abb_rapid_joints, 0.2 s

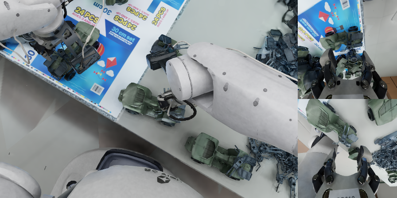R joints 46 -89 -41 -101 64 23 56, 322 2 143, 0 0 -100, 64 -77 0, 67. L joints -57 -42 75 -111 61 -56 2, 359 338 139, 0 0 -100, -89 46 0, 80. Camera 136 71 857, 23 0 -97, 33 -94 8
T_ROB_R: MoveAbsJ [45.6,-89.4,-41.3,-101.2,64.3,23.0,55.8], vmax, fine, tool0;
T_ROB_R: g_MoveTo 66.8;
T_ROB_L: MoveAbsJ [-57.0,-41.6,75.4,-111.1,61.1,-56.2,1.6], vmax, fine, tool0;
T_ROB_L: g_MoveTo 79.7;

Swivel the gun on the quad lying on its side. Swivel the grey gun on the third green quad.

T_ROB_R: MoveAbsJ [44.7,-90.7,-40.7,-99.0,68.9,28.9,54.5], vmax, fine, tool0;
T_ROB_R: g_MoveTo 78.6;
T_ROB_L: g_MoveTo 78.1;
